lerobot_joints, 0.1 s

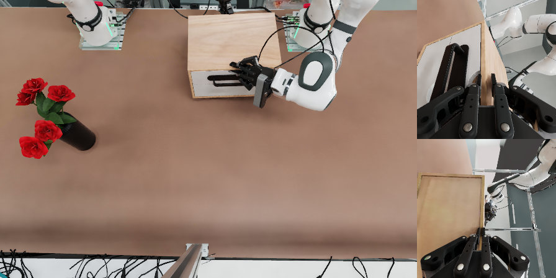R joints 80 40 32 -110 -104 73 53, 86 119 247, 95 32 3, -2 -2 100, 10. L joints 3 16 -22 -128 -69 97 70, 344 127 249, -51 -83 -22, -38 -1 93, 19. Camera 894 47 1022, -33 -1 -94, -1 100 -1
{"right_j1.pos": 80.4, "right_j2.pos": 39.5, "right_j3.pos": 32.4, "right_j4.pos": -110.4, "right_j5.pos": -104.0, "right_j6.pos": 72.7, "right_j7.pos": 53.2, "right_grip.pos": 11, "left_j1.pos": 2.7, "left_j2.pos": 16.0, "left_j3.pos": -22.3, "left_j4.pos": -127.9, "left_j5.pos": -68.6, "left_j6.pos": 97.2, "left_j7.pos": 70.2, "left_grip.pos": 21}

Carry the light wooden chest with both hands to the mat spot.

{"right_j1.pos": 79.7, "right_j2.pos": 39.8, "right_j3.pos": 32.6, "right_j4.pos": -110.2, "right_j5.pos": -103.6, "right_j6.pos": 73.4, "right_j7.pos": 53.1, "right_grip.pos": 0, "left_j1.pos": 2.5, "left_j2.pos": 15.4, "left_j3.pos": -22.4, "left_j4.pos": -129.0, "left_j5.pos": -68.1, "left_j6.pos": 98.4, "left_j7.pos": 69.8, "left_grip.pos": 0}
